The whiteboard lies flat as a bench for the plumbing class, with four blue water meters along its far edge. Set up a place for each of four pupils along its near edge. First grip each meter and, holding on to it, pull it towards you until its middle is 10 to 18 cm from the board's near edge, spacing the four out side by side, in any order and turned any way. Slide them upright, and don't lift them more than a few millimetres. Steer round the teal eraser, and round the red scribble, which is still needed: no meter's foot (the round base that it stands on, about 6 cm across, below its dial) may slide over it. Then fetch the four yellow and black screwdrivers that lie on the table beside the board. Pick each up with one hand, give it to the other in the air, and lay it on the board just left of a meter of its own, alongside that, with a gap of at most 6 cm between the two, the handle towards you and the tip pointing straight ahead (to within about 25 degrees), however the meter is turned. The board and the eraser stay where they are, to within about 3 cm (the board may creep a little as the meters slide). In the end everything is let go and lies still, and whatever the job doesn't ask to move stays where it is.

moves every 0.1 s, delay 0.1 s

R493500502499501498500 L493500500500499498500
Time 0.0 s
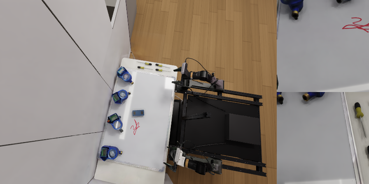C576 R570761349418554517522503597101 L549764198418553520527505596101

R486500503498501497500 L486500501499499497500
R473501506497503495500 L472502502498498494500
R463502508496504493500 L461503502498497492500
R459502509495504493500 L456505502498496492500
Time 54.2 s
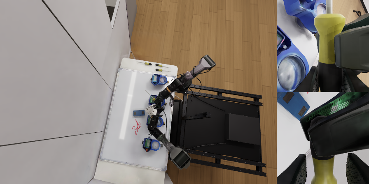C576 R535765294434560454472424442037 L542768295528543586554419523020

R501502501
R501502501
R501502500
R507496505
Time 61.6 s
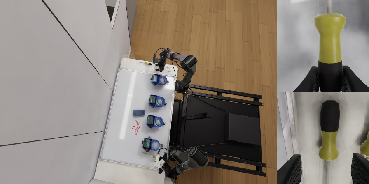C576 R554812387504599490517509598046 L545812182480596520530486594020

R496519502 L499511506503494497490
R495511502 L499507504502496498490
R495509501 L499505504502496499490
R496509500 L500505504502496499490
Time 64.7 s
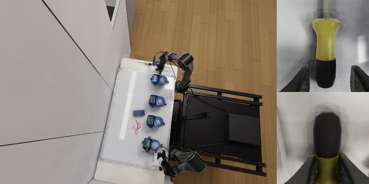C576 R553821387503600492519507598019 L545816186483595525517478596038

R492455502503494503490 L500457499497500500500
R490454499505491504490 L501456500497500499500
R489455495507487506490 L496456501495501500500
R487455493508484507490 L492457501494503501500
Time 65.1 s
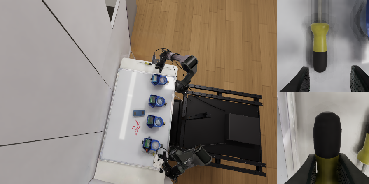C576 R550808387499600496513504599019 L544803185482596522518481597038

R487456491509482508490 L485461505494505504500
R487456489509482508490 L480464510495506506500
R489458485509481509490 L478468518498507507500
R490459483510480509490 L479471523500507507500
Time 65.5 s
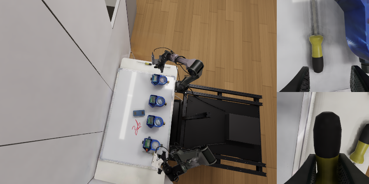C576 R546795383489599504493495600019 L538791188479596519525487596038

R491463481510480510490 L483475530503508506500
R493468478509480509490 L486478535506509505500
R495474475508480509490 L490482540509509503500
R496478473508480509490 L493484544511509501500
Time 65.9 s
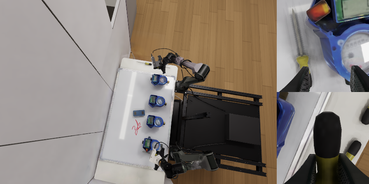C576 R543784377477597511472483594019 L533784198476594524535485592038

R495482472508480509490 L497487545512509499500
R494485473508479510490 L500489546513510497500
R492487474508479510490 L503491546513510495500
R492489473508479510490 L505491546513510494500
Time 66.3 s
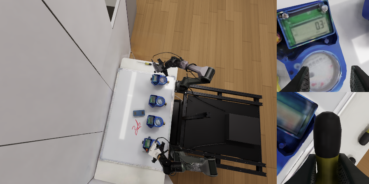C576 R542779367466593511452472583019 L532780212481590538546474585038

R492491472508479510490 L506491546513509493500
R492492471508479510490 L507490545513509493500
R492493471508479509490 L508489545512509492500
R493494470508479509490 L508489545511510491500
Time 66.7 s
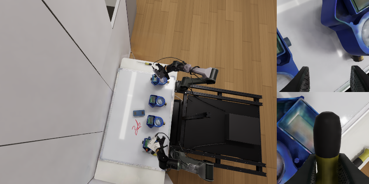C576 R540778357455589509436462567019 L535779227494585552552458575038

R494494470508479509490 L508487545510510491500
R494493470508479509490 L508487545510509491500
R495493470508479508490 L508486545509509492500
R495492470508479508490 L507486545508509492500
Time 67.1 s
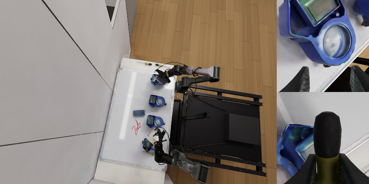C576 R539778346448586503426454549019 L537776240507580560555447565038

R497491469508479509490 L506486545507508493500
R498490469507478509490 L505486545506508493500
R499488469507478509490 L505486545506507494500
R500488469507478509490 L505486545506507494500
